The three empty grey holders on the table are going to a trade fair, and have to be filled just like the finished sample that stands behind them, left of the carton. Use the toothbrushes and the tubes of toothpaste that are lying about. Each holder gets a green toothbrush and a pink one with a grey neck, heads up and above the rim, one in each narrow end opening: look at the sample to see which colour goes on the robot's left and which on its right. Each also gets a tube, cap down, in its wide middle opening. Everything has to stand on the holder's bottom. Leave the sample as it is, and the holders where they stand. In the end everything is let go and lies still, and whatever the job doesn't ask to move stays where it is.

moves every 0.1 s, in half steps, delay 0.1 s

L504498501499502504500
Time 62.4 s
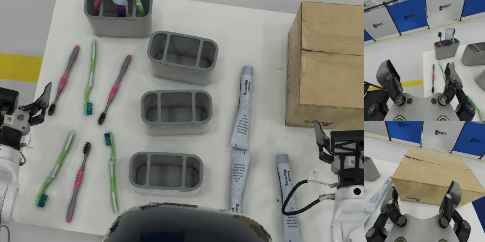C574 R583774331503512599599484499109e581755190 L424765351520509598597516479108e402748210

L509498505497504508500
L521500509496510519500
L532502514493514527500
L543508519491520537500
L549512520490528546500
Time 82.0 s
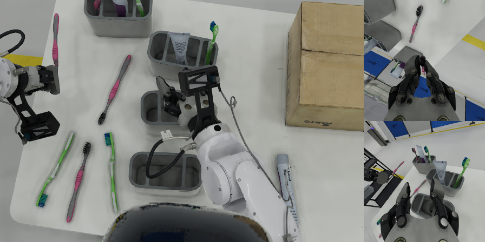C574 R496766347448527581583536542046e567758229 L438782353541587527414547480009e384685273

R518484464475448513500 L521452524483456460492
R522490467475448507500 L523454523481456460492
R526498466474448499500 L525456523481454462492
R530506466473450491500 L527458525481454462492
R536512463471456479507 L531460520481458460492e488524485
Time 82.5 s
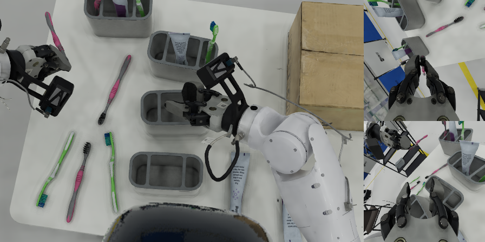C574 R499766335416540536553554565046e578751239 L446770359559573533453565440009e382688270

R537520461470460470507 L531462520481458462492e488524485
R541528459469472460506 L533464520479456462492
R543534460468484452500 L537466520479458462492
R544536462467496450500e529452541 L539466519479458462492
R542538466469508447500e529450539 L541468521477456463492
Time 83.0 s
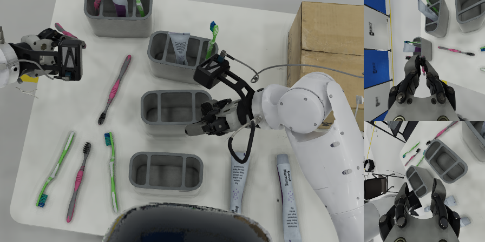C574 R509774324432574501561555558054e583740252 L455760365567558546505559419009e380692268

R546544466469516447500 L545468521477456465492
R540542467468522452500 L549470522479458464492
R539542471468528458500 L557470521479458464492
R545544474468532458500 L557472523477456465492
R547548474469538462500 L568470526477456465492
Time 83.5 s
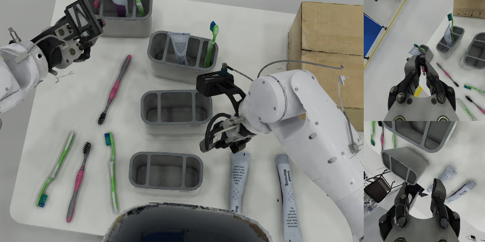C574 R520786315467593486590536525054e587730260 L466752372561547563556531423009e383697271

R547548476469542464500 L572472527478456467492e538536529
R545552476470542470500 L578476526480458470492e551542536
R544554478474542473500 L580480526482460470492
R534554480482534482500 L576490525485468476492
R528552482487524490500 L568496526488474483492
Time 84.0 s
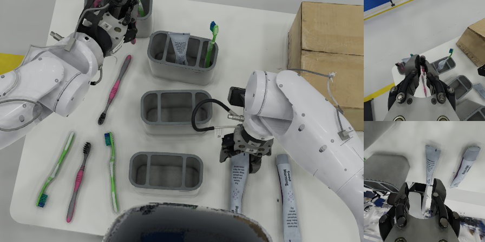C574 R532799310483595473598513483054e588724264 L484747379547545576585501448009e394704278

R516542486491512495500e502496502 L545504519493486491492
R507530489e503486506 L530508510
R508512499 L505510507
R506504501 L502504504
hold
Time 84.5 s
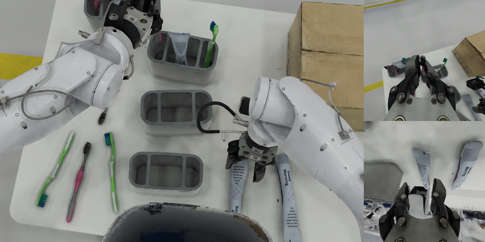C574 R534805308484594470597510477054e588724264 L490748382544546578588495453009e402707283

hold
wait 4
L500516502
L500532502
L500562500
L500580498500498502492
